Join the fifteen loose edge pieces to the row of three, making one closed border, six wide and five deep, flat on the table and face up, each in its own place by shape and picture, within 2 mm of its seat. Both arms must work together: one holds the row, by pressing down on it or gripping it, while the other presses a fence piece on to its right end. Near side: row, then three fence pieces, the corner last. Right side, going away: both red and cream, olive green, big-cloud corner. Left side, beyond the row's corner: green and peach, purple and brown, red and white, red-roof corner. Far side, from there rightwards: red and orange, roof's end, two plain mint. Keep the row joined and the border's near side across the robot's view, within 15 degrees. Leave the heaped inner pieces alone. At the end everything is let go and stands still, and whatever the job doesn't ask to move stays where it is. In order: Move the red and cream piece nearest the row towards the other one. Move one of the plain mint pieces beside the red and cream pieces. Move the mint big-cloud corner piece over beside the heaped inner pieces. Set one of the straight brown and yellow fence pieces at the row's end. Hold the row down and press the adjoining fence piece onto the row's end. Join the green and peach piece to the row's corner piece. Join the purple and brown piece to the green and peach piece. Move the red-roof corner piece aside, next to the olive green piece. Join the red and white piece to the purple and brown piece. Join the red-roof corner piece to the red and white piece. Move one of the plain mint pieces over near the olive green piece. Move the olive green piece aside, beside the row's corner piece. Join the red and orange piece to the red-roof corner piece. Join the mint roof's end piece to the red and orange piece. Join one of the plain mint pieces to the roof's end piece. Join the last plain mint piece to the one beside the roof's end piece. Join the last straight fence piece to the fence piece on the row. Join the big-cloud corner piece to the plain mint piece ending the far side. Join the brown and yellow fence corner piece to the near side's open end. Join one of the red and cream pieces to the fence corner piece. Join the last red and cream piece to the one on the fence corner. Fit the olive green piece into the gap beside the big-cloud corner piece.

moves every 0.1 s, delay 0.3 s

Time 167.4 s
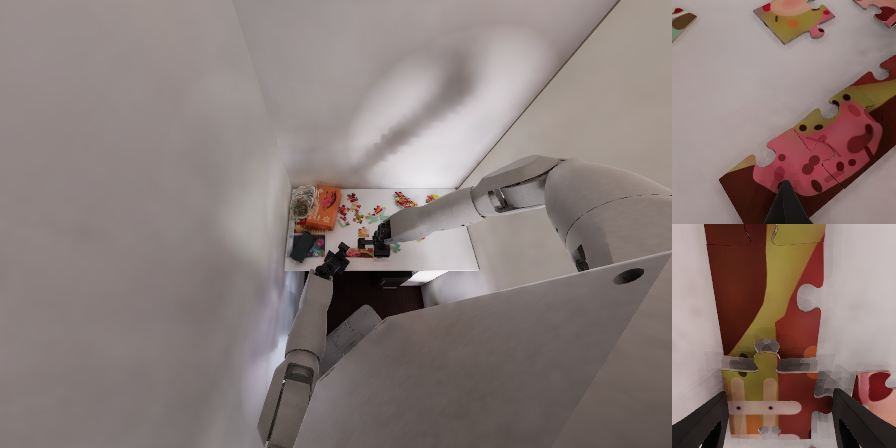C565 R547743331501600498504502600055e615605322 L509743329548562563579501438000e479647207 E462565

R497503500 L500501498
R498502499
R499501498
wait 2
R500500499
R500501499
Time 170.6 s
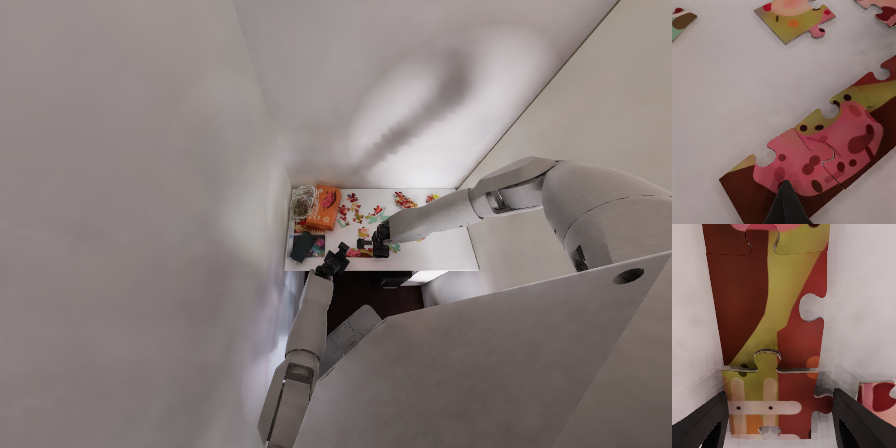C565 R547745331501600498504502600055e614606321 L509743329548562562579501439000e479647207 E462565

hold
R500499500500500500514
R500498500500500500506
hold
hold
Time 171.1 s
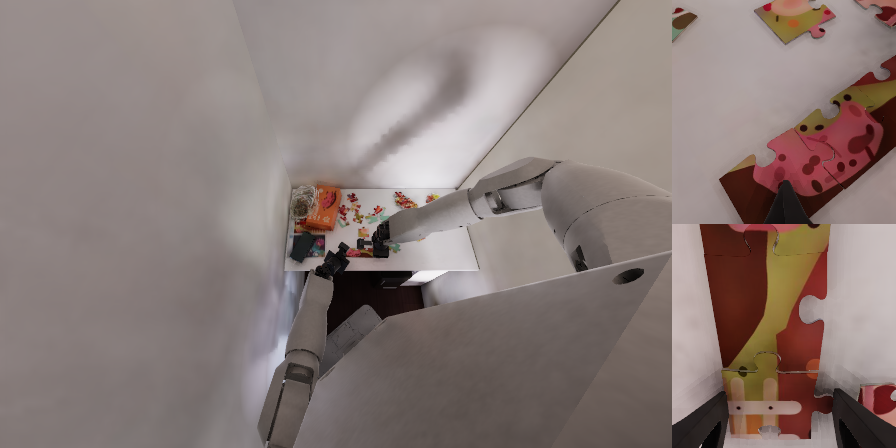C565 R546745331501600498504502600059e614607321 L509743330548562562579501439000e479647207 E462565

hold
hold
R500500500
hold
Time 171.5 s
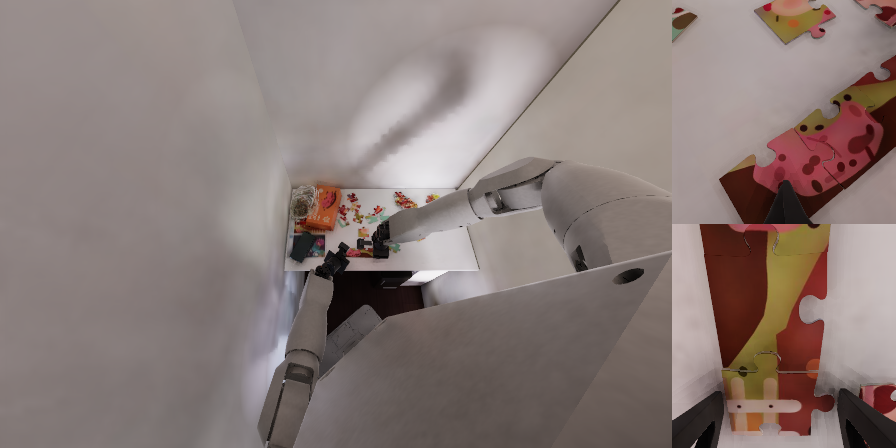C565 R546745331501600498504502600060e614607321 L509743330548562563579501439000e479647207 E462565

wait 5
R499500500
hold
hold
hold
hold
R501499501500500500506
R501500502500500500506
hold
hold
hold
hold
R499498499
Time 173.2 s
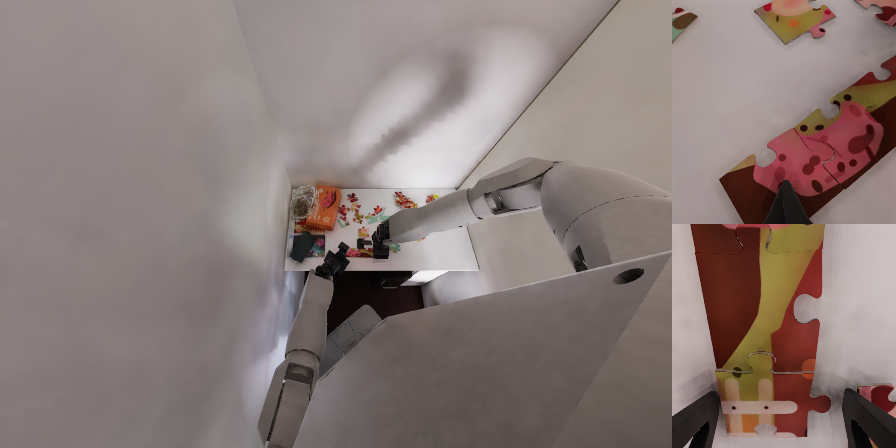C565 R547746331501600499504501600066e614607321 L509743330548562563579501439000e479647207 E462565

R499498499
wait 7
R501499500500500500495
R500499500500500500495
R500499500500500500493
hold
hold
hold
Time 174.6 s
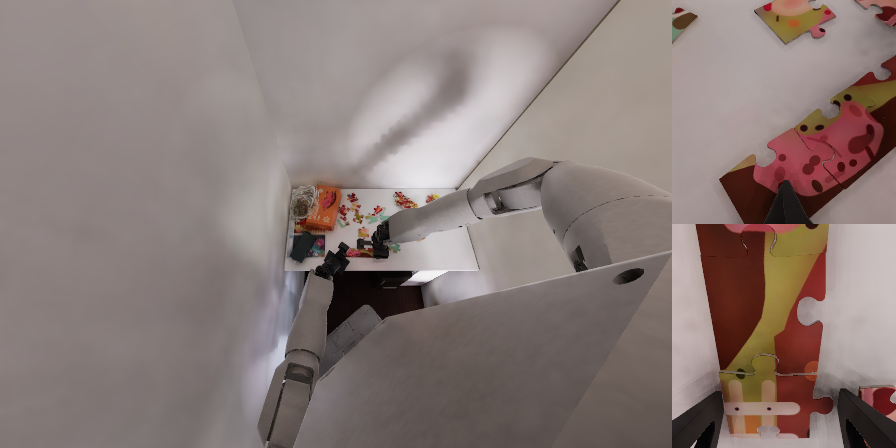C565 R546745331501600498504502600059e614607321 L509743330548562563579501439000e479647207 E462565

hold
R500499499500500500509
R501499498500500500509
R501499498500500500505
R501499498
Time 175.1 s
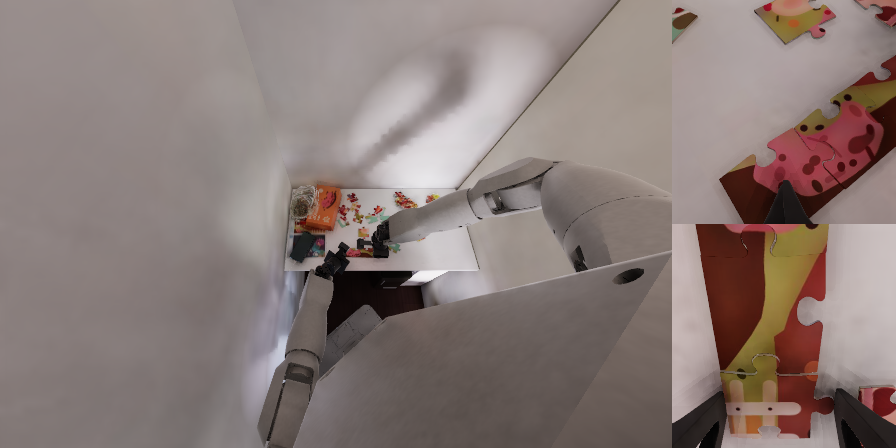C565 R546745331501600498504502600060e614607321 L509743330548562563579501439000e479647207 E462565

hold
hold
hold
hold
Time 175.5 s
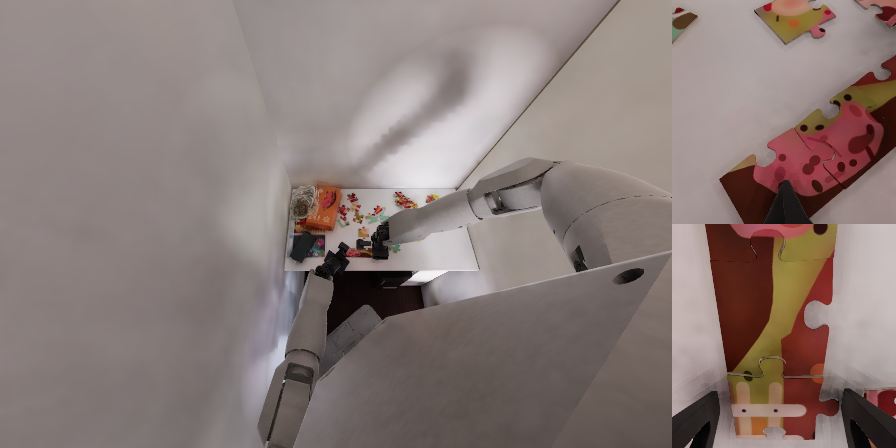C565 R546745330501600498503502600065e614607321 L509743330548562563579501439000e479647207 E462565

R501499500500500500495
R500499500500500500495
hold
hold
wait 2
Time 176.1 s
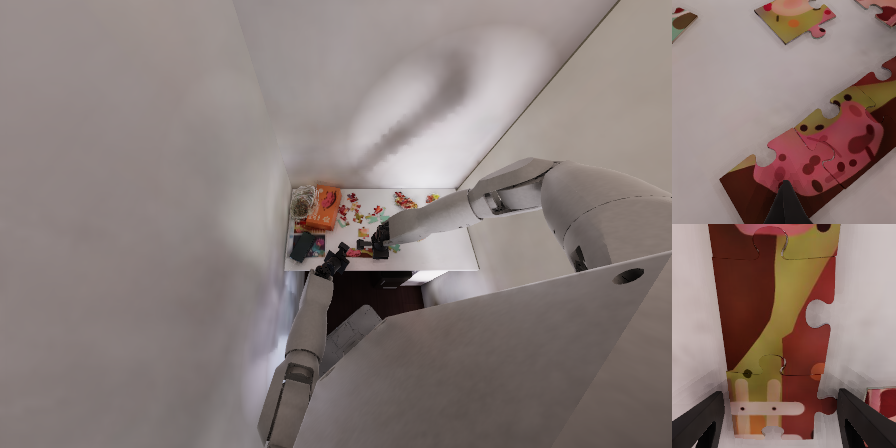C565 R546745330501600498503502600060e614607321 L509743330548562563579501439000e479647207 E462565

R500494501
R500490502
R501492502
R502496503
R500498502
R498498501
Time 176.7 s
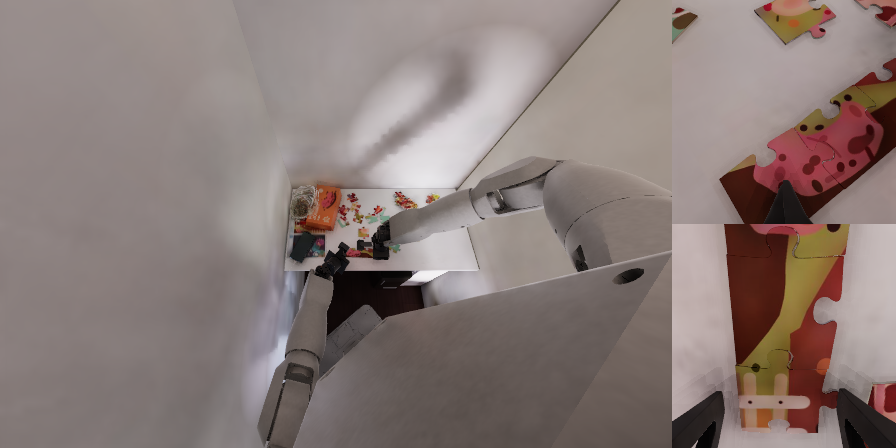C565 R547744329500600498503502600060e615606321 L509743330548562563579501439000e479647207 E462565

R498498501
R499498502
R499499501
hold
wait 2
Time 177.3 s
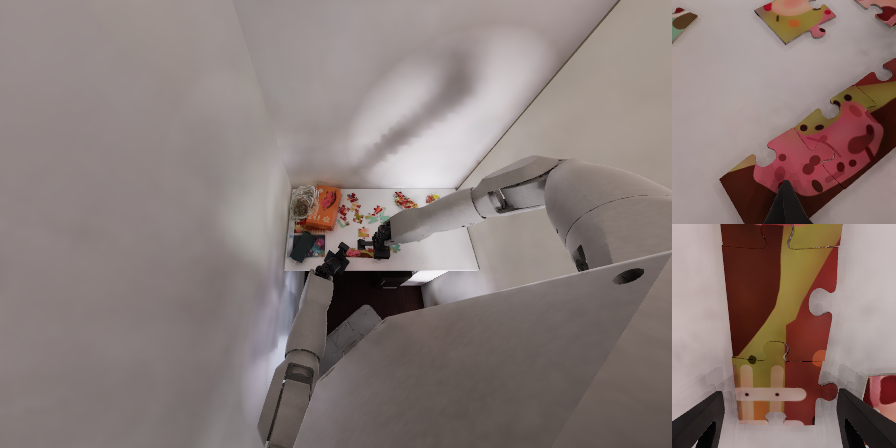C565 R547743329501600498503502600060e615606321 L509743330548562563579501439000e479647207 E462565

R500499500500500500495
R500499500500500500495
R501500499500500500492
R501500498500500500492
R501503497500500500492
R501505497500500500492
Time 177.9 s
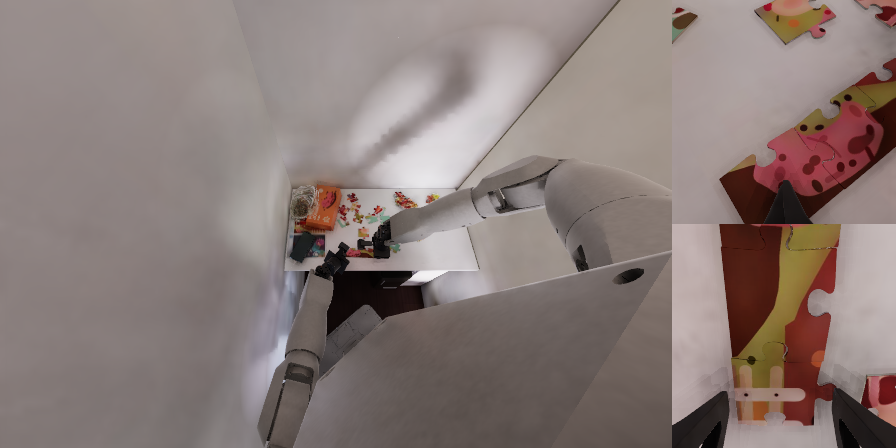C565 R547743330501600498503502600052e615606321 L509743330548562563579501439000e479647207 E462565

R501507497500500500492
R501506496500500500492e501506493
R501503496500500500492e502504494
R503502494499500500493
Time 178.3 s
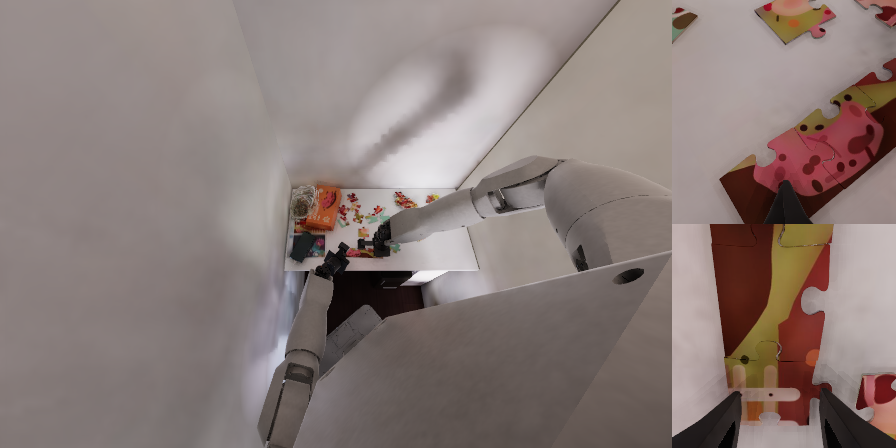C565 R547744330501600499503501600038e615606321 L509743330548562563579501439000e479647207 E462565

R505502495
R502501498
R502501497
R502501498
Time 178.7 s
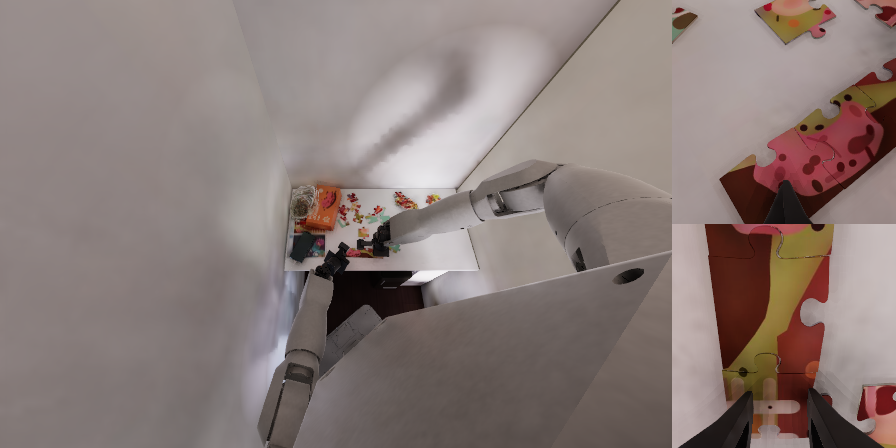C565 R546745330500600499504501600028e616607320 L509743330548562563579501439000e479647207 E462565

R502500498
R502500498
R502500499
R502500499
R502500498
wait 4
R502493500 L503497501
R503486501 L505494501
R501473501 L506487499
R498462506 L508481497
R496471507 L508483499
R493484512 L508481491503501498500
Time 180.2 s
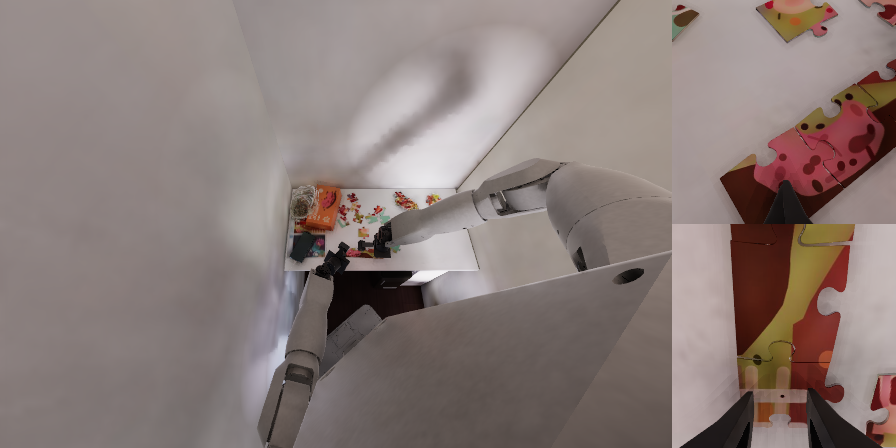C565 R549742327501600497503503600028e618605320 L509743329546564562580501439000e478647205 E462565

R494494510 L507477480502501498500
R493495505 L507474471502501498500
R493495505 L505485479
R495496504 L505485479
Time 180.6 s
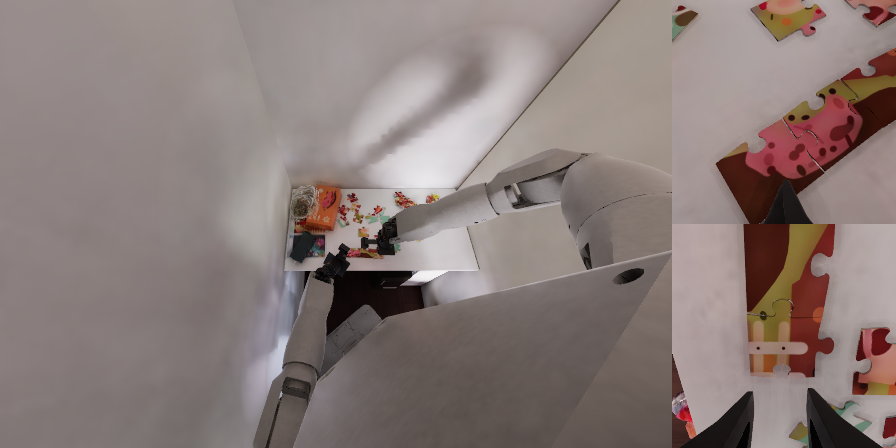C565 R550735329501600498503502600028e622601321 L510737324546563562580502439000e476648196 E462565

R497497503 L507478478
R498498501 L509469477504501498500
R499498501 L507481484502501498500
R499499501 L505485480
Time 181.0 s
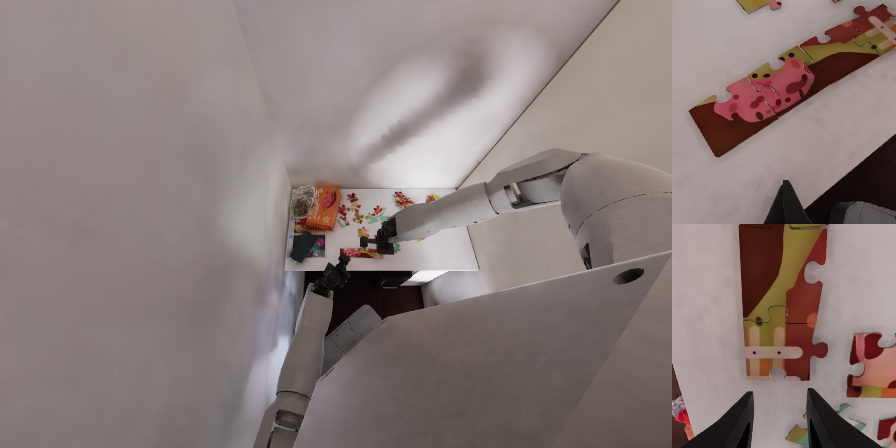C565 R549735329501600498503502600028e622601321 L509733312546564561579501439000e473649183 E462565

L505479476
L506470475504501498500
L505481483
L505485480
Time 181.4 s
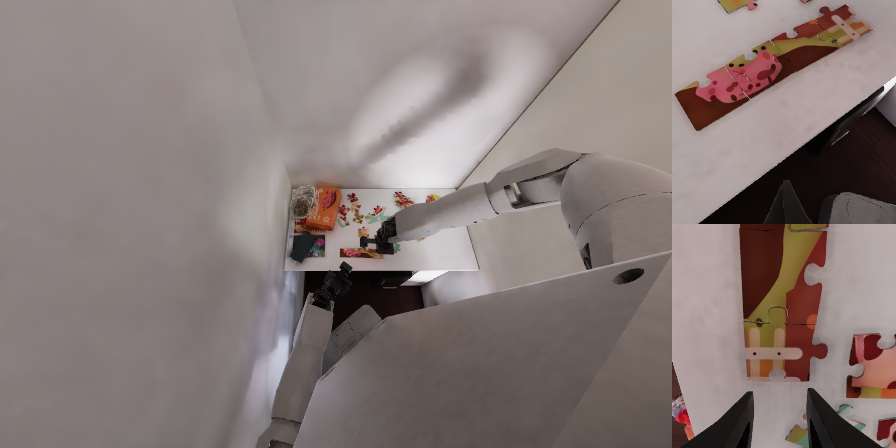C565 R549735329501600498503502600028e622601321 L510728302547564561579501439000e471648171 E462565

L505479478
L506471478503500498500
L505481484
L505486485
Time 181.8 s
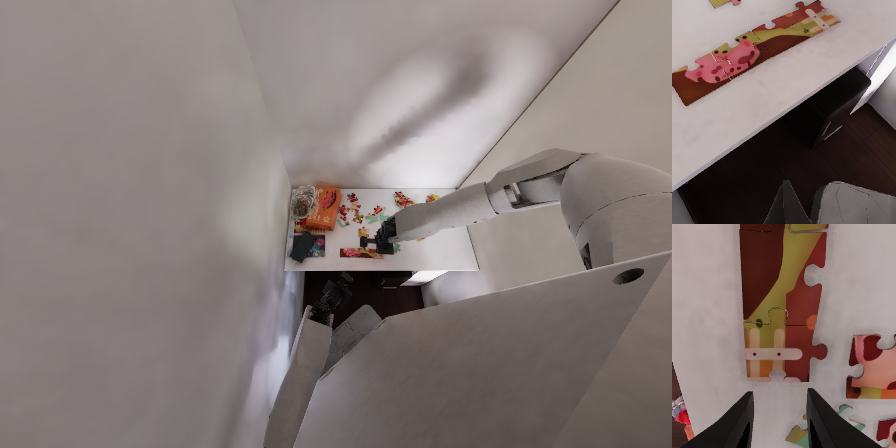C565 R548735329500600498503502600028e621601321 L510723292547564561579501439000e468646160 E462565

L505484488
L506480492503501498500
L506483494
L504486495
